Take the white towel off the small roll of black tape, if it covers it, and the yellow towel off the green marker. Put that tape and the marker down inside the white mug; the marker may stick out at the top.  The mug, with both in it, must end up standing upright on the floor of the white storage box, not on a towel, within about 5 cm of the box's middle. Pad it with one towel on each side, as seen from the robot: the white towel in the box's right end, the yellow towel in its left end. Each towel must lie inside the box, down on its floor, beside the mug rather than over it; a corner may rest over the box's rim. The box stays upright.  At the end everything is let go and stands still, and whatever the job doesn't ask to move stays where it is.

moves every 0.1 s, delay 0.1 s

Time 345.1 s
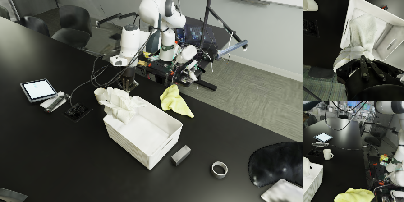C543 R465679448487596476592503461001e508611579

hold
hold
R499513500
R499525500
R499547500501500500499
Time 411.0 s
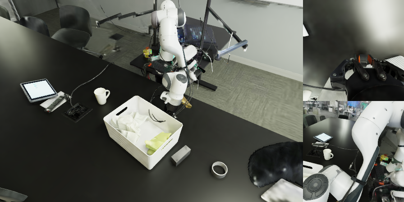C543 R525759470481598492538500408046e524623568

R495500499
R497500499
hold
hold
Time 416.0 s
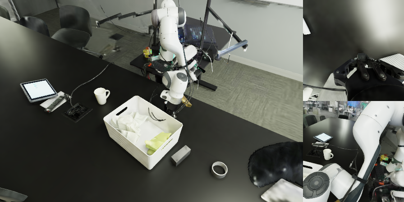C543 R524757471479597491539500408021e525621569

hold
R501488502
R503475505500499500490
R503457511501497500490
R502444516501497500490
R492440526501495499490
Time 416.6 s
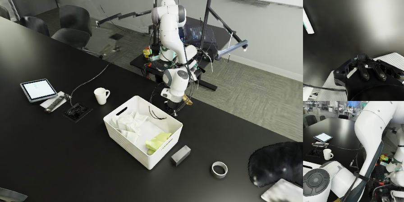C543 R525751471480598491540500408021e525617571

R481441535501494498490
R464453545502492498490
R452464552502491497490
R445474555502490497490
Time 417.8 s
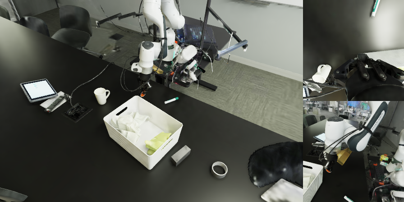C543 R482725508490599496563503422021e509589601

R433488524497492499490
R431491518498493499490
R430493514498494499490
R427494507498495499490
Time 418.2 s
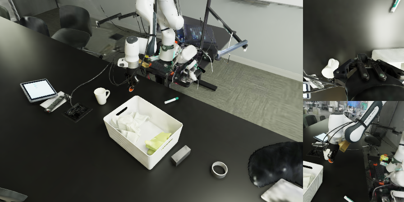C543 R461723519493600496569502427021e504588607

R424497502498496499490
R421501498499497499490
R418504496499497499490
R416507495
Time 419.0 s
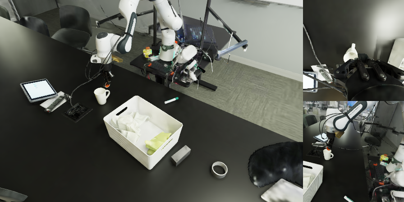C543 R419721526495600495574500433021e488596609

R449507491
R465507490
R477506491
R484505492
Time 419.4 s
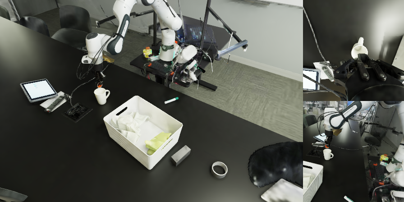C543 R407721526496600496575500434021e481602608

R487504494
R489503495
R489503495
R490503496
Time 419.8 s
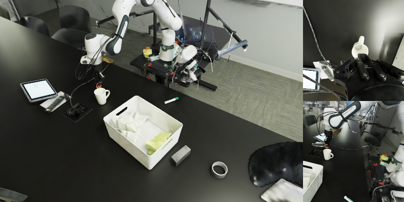C543 R406722525496600495575499434021e480604608

R493503497
R496502499
R498501500
hold
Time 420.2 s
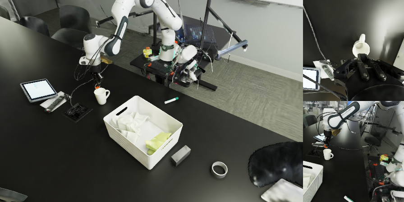C543 R404723524496600495575500433021e479605607

hold
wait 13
R503506503504499497490
R505513504509500493490
R505523503512500490490
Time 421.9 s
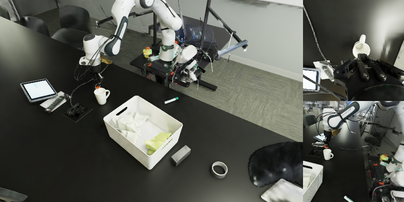C543 R405723526498600498575500433021e479606606

R501533498513500488490
R496543493508500492490
R492549490504500495490
R491550490
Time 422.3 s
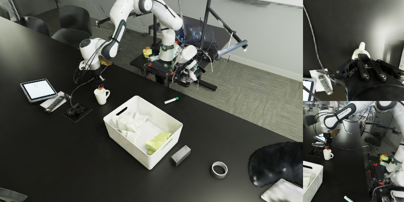C543 R408729528508599510575501434021e477612602

R491548492
R491540492
R490534491
R489524491
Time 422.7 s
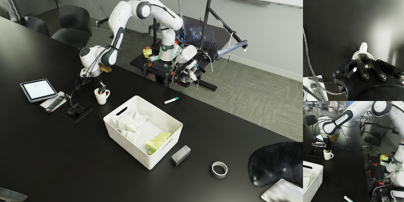C543 R408741528511599511574499433021e474620599

R490517492498499502490
R490511493499499503490
R491509493499499503490
R491508493499499503490
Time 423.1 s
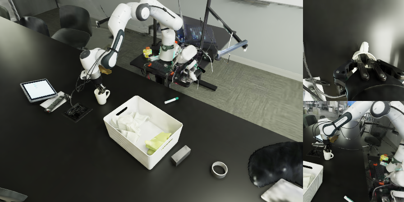C543 R408744528511599511574499433021e473623598

R492509494
R493509495
R495507497
R497504498
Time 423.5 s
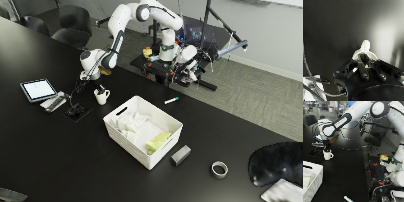C543 R406746527509599511575500434021e473624598

R498501498
hold
R500498500
R501498501
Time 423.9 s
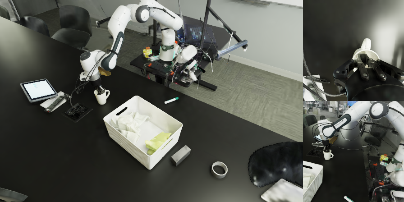C543 R405747526508599510575500434021e472626597

R502499502
R502499502
R502499502
R502499502
R502499502
R502499502
R502499502
R502499502
R502499502
R502499502
R502499502
R501499501
R501498501
R501498501500500499514
R501498501500500499509
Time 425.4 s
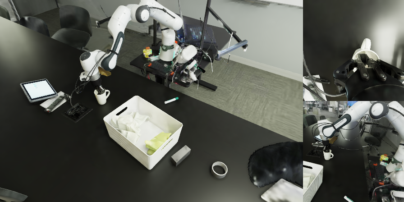C543 R406747526508599510575500434021e472626597

R501498501500500499509
hold
hold
hold
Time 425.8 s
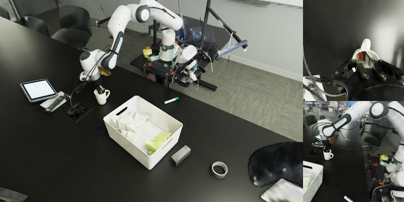C543 R406746526509599511575501434029e472625597

hold
hold
hold
hold
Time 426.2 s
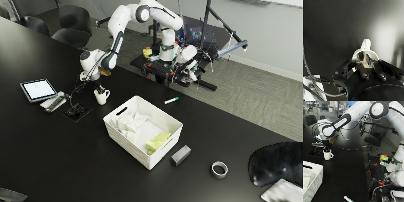C543 R406746526509599511575501434029e472625597

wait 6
R500487498
R500473498
R500449498
R500429498
R519428501500501499500
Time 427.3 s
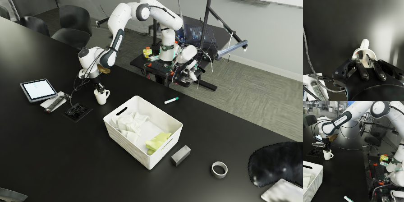C543 R405739526509599510574500433029e474621598

R538435505501502498500
R563464510503504497500
R579489515504506497500
R587507519505508497500
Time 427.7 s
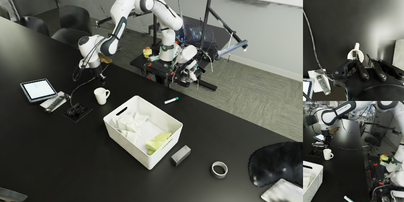C543 R415721526513599511573498432029e480609602

R588515519505508497500
R587515517504509498506
R585513514503509499506
R583512511503509499506
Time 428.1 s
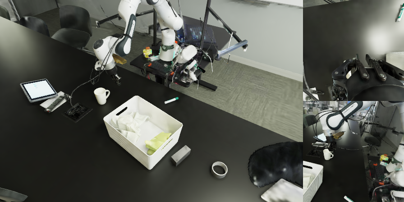C543 R443725531521597516569497427033e488599604

R582511508503509500500
R581513504502509500500
R580515500502509500500
R579517495502509499500
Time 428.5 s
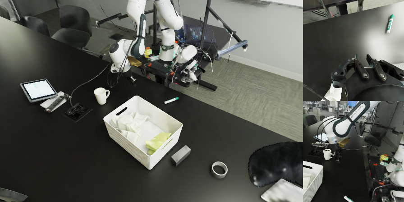C543 R469730534526595519563498423036e495594605

R577518491502509499500
R575521486502509499506
R574523482502509499506
R574525477501509499506
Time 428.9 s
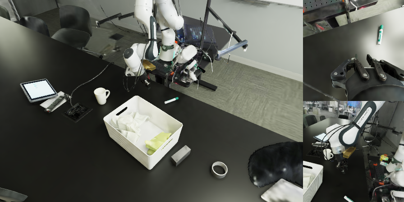C543 R495736534532592521558499418040e500593602

R574529474501509498500
R567529473501508498500
R560528474501508498500
R545522476501507498500
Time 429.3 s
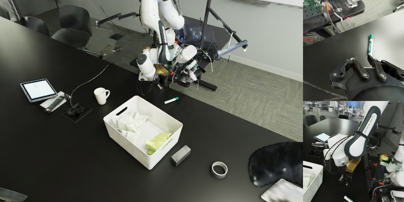C543 R518743530536591522553500415043e503595596

R533518477500506499500
R517511479499505499500
R507507479498504500500
R501504480498503500500
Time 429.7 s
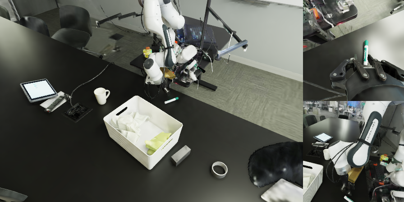C543 R528747529538590523550501413043e504598592

R500503481498503501500
R500503481498503501500
R500503482498503501500
R501504485
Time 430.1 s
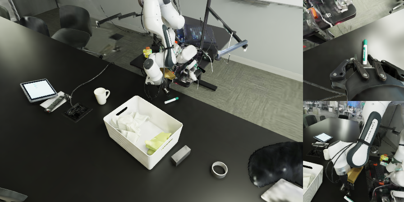C543 R528748528538590522549501413043e504599591

R502504490
R502503495
R501501498
hold
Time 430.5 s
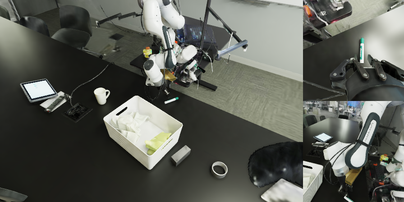C543 R529749524538590520547500412043e504600590

R498499501
R498499502
R498499502
R498499502
R498499502
R498499502
R498499502
R498499502
R499499502
R499499502
R500499502
R500499502
R500499502
R500499502
R500508499
R500518496501500500500
R500529494
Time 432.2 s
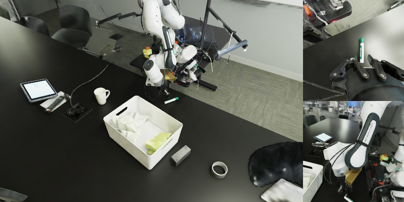C543 R528749524538590520547500412043e504601589

R501540492
R502541491
R502538491
R501527491
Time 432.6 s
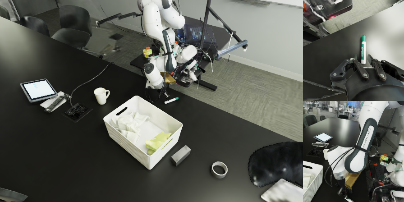C543 R528756525537590521547501412043e503604586

R500518491
R500511491
R500508491
R500508492
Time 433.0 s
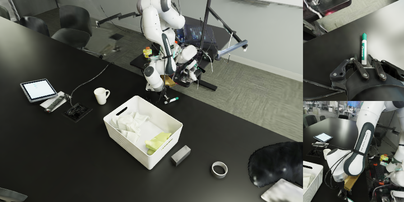C543 R528760524538590521547501412043e502608584

R501508494
R501507497
R501505499
hold
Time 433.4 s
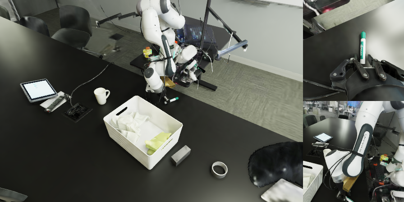C543 R528762523538590521547500412043e501610582

hold
R500497500
R500497500
R500497501
R500497501
R500497501
R500497501
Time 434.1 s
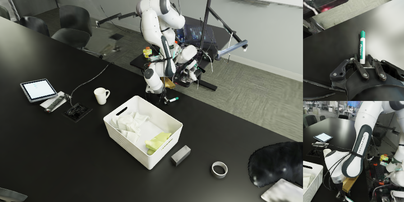C543 R528762522538590521547500412043e501611582

R500497501
R500497501
R500498502
R500498502
R501498502
R501499503
R501499503
R501499503
R501499502
hold
R500500500500501499460
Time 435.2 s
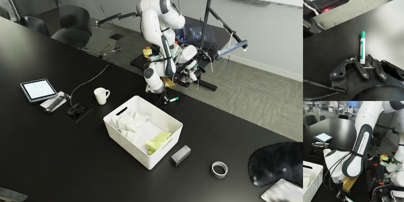C543 R528762522538590521547501412043e501610582

R500500500500501499460
R500500500500501499460
R500500500500500499468
R500500500500500499478
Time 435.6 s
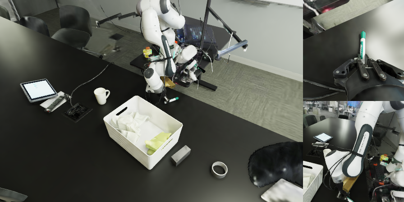C543 R528762522538590521547501412020e501610582

R501500500500500499482
R501500500500500499483
R501500500500500499483
hold
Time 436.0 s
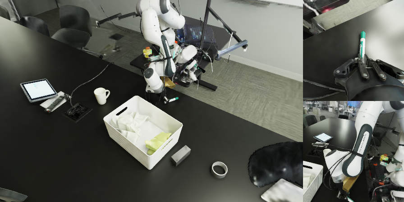C543 R528762523538590521547501411017e501610583

hold
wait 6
R494489498497499503490
R488477498495498506490
R478456497492497511490
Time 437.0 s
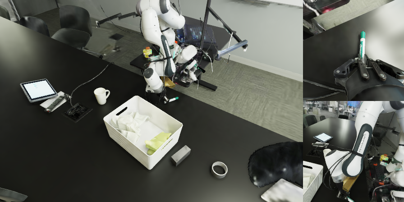C543 R528761522538590521547500412017e501609583

R469440498488496515490
R463428500486495518490
R459423503486494520490
R457423506486494521490
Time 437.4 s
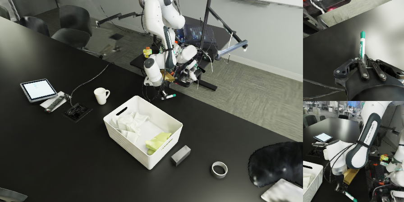C543 R521746519529595512549496413017e507598591

R456424506485494522490
R450430506485494522490
R445434505485494522490
R435444503484494522490
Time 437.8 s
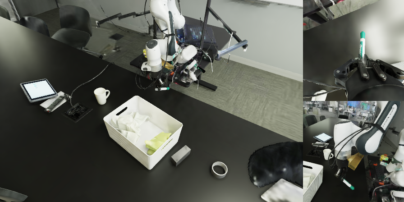C543 R509725518510599500555494417017e516584606

R428453501484493522490
R422467499485493520490
R419478497486494518490
R417487495487494517490
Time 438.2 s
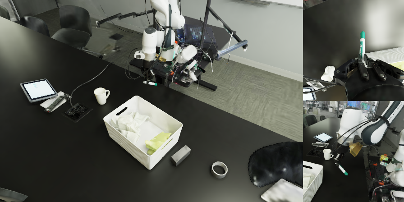C543 R488712518491599486560494420017e521579617

R417493492487494516490
R418496490487493516490
R419499487488493515490
R419500484488494514490
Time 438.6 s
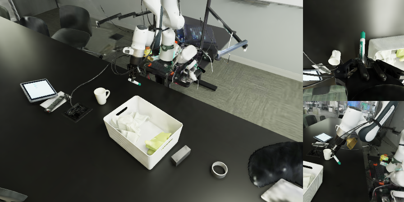C543 R462708519475593473565496424017e516579617

R418500480487495514490
R418501478487494514490
R418502477487494514490
R420503476488494514490
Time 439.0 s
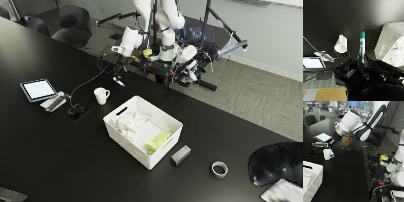C543 R436707518464585461569496427017e507584612

R421503475489493515490
R430503475490493514490
R438504475492492513490
R451504477493492511490
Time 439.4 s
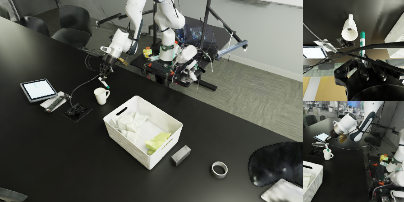C543 R412706516454575452570497429017e500592603

R460503479494493510490
R474502482496494507490
R486501485498495505490
R495500487499496503490
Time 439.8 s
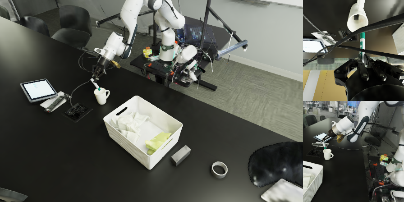C543 R401707514451569447573499431017e494599597

R499499488499496502490
R501499490499496502490
R502500491499496502490
R502502492499496501490
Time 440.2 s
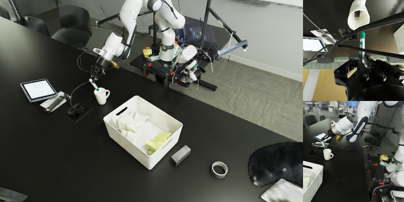C543 R399707512450568446573500432017e493601597

R502503494
R501502496
hold
hold
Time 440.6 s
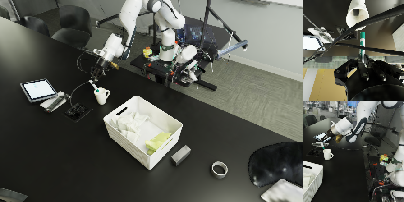C543 R400707511451567444575500434017e493602596

hold
hold
hold
R502499501
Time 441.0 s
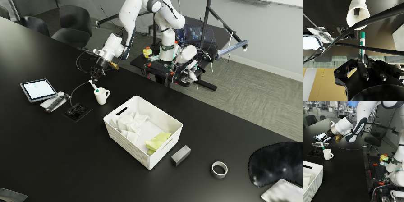C543 R399707511451567444576500435017e492602596

R502499501
hold
hold
hold
